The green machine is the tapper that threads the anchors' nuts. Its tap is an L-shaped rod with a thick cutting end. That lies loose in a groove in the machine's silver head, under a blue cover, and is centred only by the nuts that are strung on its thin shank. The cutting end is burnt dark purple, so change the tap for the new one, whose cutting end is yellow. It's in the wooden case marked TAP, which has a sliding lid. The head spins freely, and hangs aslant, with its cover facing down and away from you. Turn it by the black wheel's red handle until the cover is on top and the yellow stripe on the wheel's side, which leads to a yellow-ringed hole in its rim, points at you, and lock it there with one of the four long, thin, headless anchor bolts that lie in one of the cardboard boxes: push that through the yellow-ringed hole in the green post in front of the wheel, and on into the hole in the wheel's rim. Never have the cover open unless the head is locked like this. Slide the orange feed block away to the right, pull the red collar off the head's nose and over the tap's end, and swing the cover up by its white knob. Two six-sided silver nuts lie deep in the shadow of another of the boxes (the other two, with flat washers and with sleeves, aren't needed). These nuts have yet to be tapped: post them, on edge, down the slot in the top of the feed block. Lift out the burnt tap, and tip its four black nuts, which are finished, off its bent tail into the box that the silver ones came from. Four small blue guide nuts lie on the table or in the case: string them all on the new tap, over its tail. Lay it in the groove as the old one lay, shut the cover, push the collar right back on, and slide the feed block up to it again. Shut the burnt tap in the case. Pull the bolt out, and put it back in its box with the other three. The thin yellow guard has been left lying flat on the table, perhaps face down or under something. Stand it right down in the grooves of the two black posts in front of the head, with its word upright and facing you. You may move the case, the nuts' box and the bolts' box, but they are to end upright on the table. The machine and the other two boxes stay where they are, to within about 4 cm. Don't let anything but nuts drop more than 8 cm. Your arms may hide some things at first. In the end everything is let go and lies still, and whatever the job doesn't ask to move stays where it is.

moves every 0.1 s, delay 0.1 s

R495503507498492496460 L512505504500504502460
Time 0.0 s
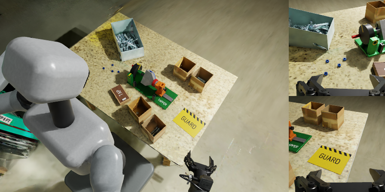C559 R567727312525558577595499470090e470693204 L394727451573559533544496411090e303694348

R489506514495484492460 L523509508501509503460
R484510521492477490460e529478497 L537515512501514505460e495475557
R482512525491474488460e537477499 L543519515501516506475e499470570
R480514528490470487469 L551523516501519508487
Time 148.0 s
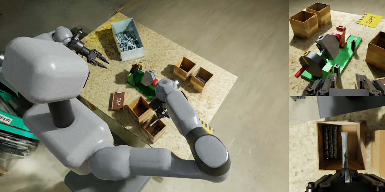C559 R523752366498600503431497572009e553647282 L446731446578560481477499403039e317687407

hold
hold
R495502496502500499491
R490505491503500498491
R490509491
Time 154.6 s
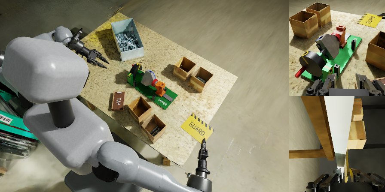C559 R593787349523501597500400501018e551701265 L446731446578560481477499403039e317687407

R502498501
R502499498
R502499498
R502498499
R502498499
R502499499
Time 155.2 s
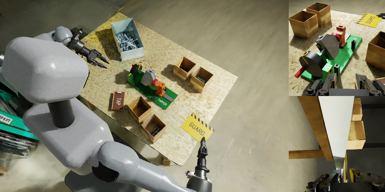C559 R593786351523500597500400500018e551701264 L446731446578560481477499403039e317687407

hold
hold
hold
hold
R500500500501500500481 L500500500500500500487
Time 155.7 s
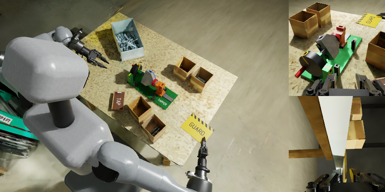C559 R593786351523500597500400500018e551701264 L446731446578560481477499403039e317687407

R500500500500500500481 L500500500500500500487
R499501501500500500489 L500500500500500500490
hold
hold
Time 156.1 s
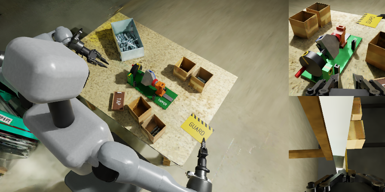C559 R593786351523500597500400500003e550701264 L446731446578560481477499403028e317687407

hold
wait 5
R500493500
R500487500
R502478499
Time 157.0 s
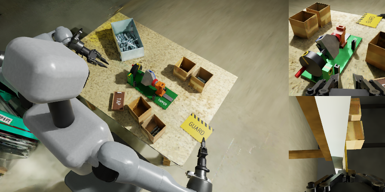C559 R593785351523500597500400500003e550700263 L446731446578560481477499403028e317687407

R502473498
R501464499e493473470
R500458500501500499497e490471466
R489455511505497494497
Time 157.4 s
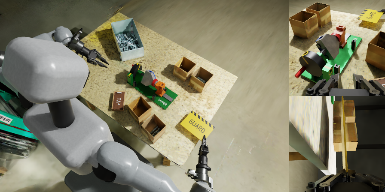C559 R592775352522501597500400501003e550692256 L446731446578560481477499403028e317687407

R476459522507493491497
R465464531508490491497 L510499496496502500500
R464464532508491490497 L520498491491503500500
R462466532508491490497 L534499486483504500500
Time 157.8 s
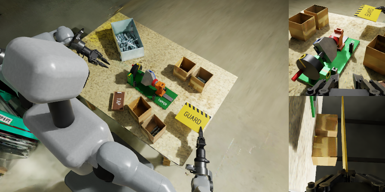C559 R582760360512490599488401491003e548688252 L449730444578558476475495403028e321681411

R459465533509490491497 L544500481477506500500
R459467532509489490497 L549504481475507502500
R457468531508489489497 L551504481474507502500e578474546
R456469530508489489497 L553501480473508501500e578497540
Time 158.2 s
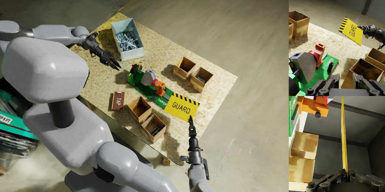C559 R565747372495478598476406478003e550688254 L468727435576544452466464413028e343658429

R455470529508488489497 L555499481473508500500
R453472529508487487497 L551500483476508501500
R452473528507487486497 L546500485478507502500
R452477527506487485497e503504510 L535499491483505501500
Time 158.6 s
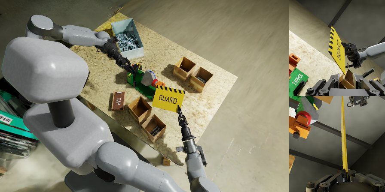C559 R547737383474472592464414464003e551688259 L490725426568522430457435438028e373660442

R452478525506487484497e504504511 L525501495488504501500
R463483519505490488497 L512501500494501501500e512517503
R472488514504492491497 L504501501e499511501
R486494507502496495497 L500499503
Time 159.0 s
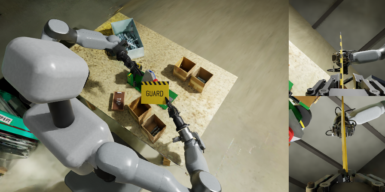C559 R530731391454472585456425451003e553689262 L498725423564512424455426450028e386667444

R496497504
hold
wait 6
L508502491
L516504482
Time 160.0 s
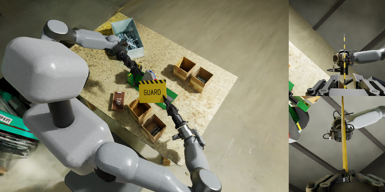C559 R528729392452473583455427450003e553689264 L499725423565512425455426450028e386668445

L522503473
L523503471
L519502475
L514502480e507508500
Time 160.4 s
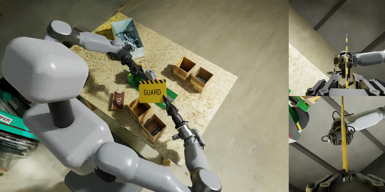C559 R528729392452473583455427450003e553689264 L507727414565512425456426450028e390669445

L512501484e505508500
L512501484
L508500489
L503499495
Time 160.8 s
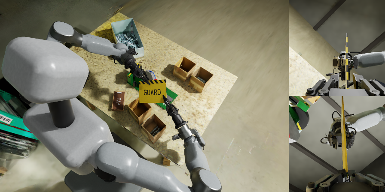C559 R528729392452473583455427450003e553689264 L512728409565512425455426450028e392671445

hold
hold
L501499500500500499473
L501499500500500499473
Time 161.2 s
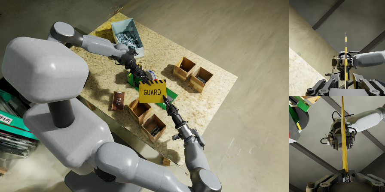C559 R528729392452473583455427450003e553689264 L512728408565512425455426450023e392671445

L500500500500501500483
hold
hold
hold
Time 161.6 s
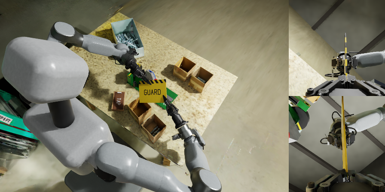C559 R528729392452473583455427450003e553689264 L512728408565511424455426450003e393671445

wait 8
R500500499500500500521
R500500499500500500521
R500500500500500500518
R501500500500500500506
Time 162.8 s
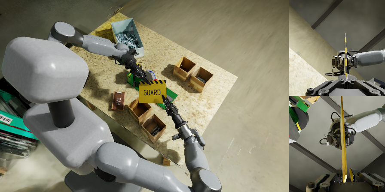C559 R527729392452472583455427449020e553689264 L512728408564512424455426450003e393671445

hold
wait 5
R505503491
R510506482
R518511472498500499500
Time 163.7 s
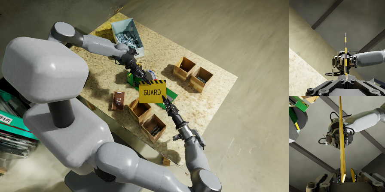C559 R529729390451472583455427448023e553689263 L512728408564512424455426450003e393671445

R522513465497500498500
R522506477491498491500
R518499491484495484500
R520482502484493480500 L497497505507501499498
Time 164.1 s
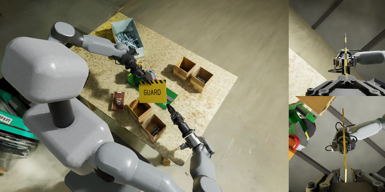C559 R534735380445485583452425455023e551685257 L512728408564512424455426450003e393670445

R519477504484492479500 L493493510514502497498
R518476506485493479500 L490488519521503496498
R516477507486493480500 L486490524526504496498
R511481506489494485500 L486495529529505496498
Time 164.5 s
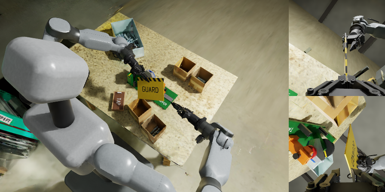C559 R541730380437523574436430467023e549678251 L509726413562527426450441437003e389663444

R508484507493496489500 L485501531529505496498
R504492504497498494500 L486510528528505497498
R502496503 L487515526528506497498
L489520520527507498498
